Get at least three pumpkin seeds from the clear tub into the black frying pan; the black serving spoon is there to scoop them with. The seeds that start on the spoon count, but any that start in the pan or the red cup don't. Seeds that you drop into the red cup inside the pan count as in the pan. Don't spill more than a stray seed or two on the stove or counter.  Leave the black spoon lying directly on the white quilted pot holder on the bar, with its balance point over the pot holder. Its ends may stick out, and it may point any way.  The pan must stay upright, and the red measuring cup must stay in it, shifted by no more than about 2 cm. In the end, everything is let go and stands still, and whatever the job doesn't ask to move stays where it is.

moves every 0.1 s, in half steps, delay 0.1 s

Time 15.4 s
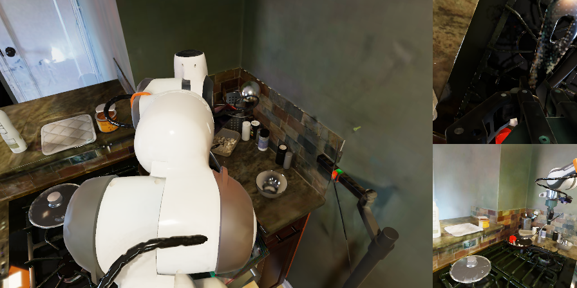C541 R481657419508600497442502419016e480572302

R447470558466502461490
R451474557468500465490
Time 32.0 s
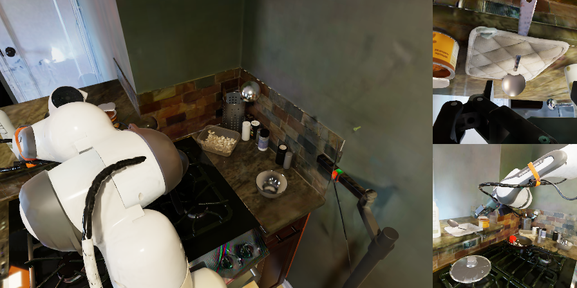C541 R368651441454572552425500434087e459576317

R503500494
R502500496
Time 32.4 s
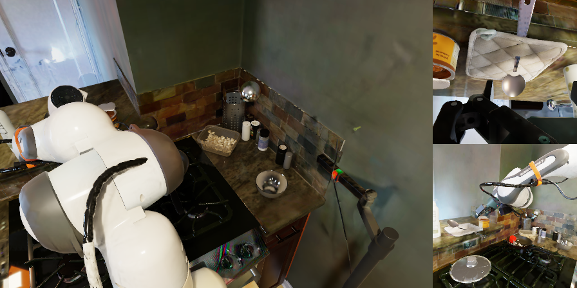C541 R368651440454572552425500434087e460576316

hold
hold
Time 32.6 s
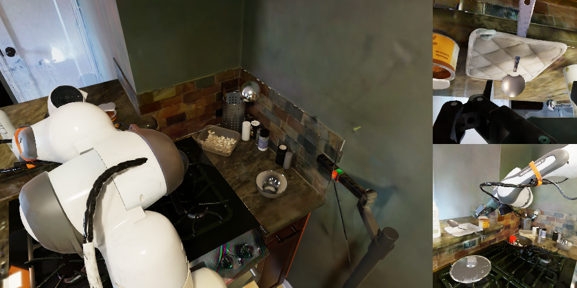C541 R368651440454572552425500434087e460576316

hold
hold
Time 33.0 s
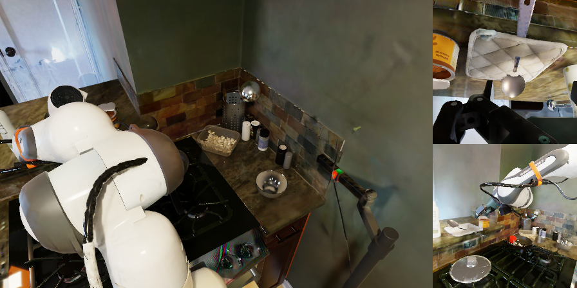C541 R368651440455572552425500434087e460576316

hold
hold
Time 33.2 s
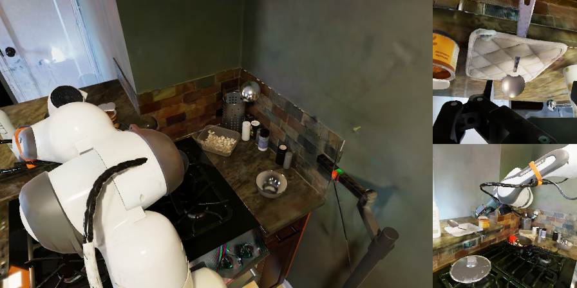C541 R368651440455572552425500434087e460576316

hold
hold
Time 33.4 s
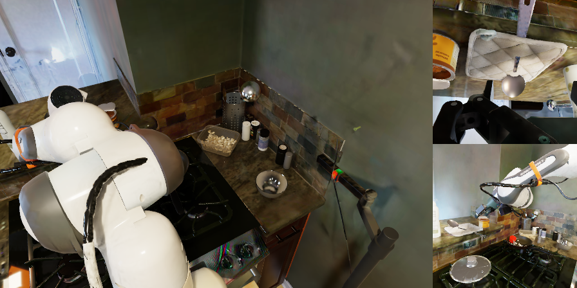C541 R368651440455572552425500434087e460576316

done
